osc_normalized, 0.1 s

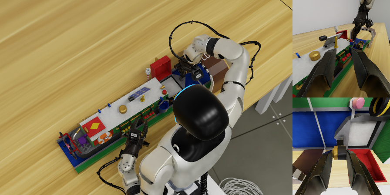R 298 -240 106, 19 0 -98, 5 100 0, 23. L 213 30 154, 58 -82 -2, -82 -58 0, 26. Camera -308 417 1554, 37 -29 -88, -62 -79 0

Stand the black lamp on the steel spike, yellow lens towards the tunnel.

[-0.001, 0.008, 0.001, 0.002, 0.004, 0.002, 0.70, 0.000, 0.000, 0.000, 0.000, 0.000, 0.000, 0.33]
